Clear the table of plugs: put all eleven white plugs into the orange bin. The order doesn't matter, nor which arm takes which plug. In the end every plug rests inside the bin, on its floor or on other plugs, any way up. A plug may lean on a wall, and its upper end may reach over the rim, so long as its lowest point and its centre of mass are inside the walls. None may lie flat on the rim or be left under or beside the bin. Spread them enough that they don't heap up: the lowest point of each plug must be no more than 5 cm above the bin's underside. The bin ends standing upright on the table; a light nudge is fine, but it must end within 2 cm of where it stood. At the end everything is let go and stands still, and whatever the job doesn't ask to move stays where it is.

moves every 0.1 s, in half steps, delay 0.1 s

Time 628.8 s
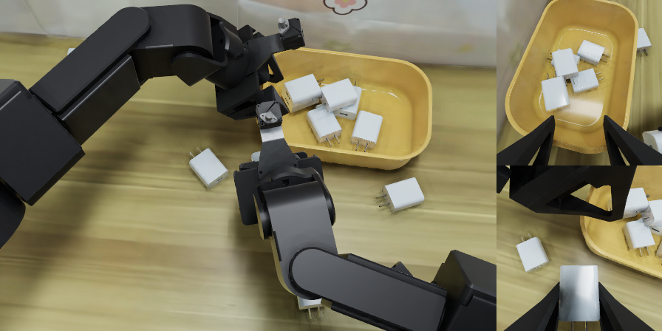C565 R509668329487576564598499520036e582640269 L507666349562578498497499400054e421620304

R600460557506488501490 L426506459507558529500
R615468571506492497490 L416526460509554535505
R616478577502492498490 L410532466514552537500e487470509
R616494577499494494490 L422536465518546536505
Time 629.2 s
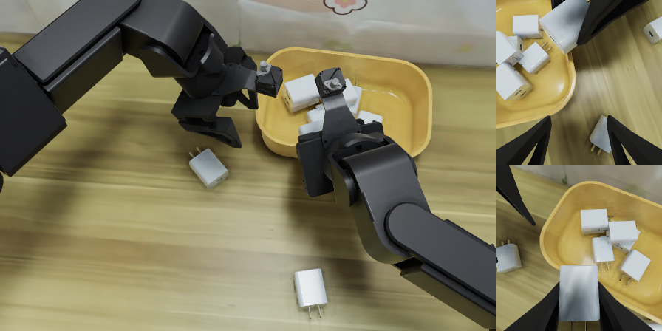C565 R524666336478576561595502532036e596633264 L496668339542589481459500409059e419613307

R615504571497496492490 L439538468523542534500
R586500556497498494490 L463530471518532524500
R562496544 L482530478511516515500e494486505
R527488528e502494502 L487520487505506508500e493480507
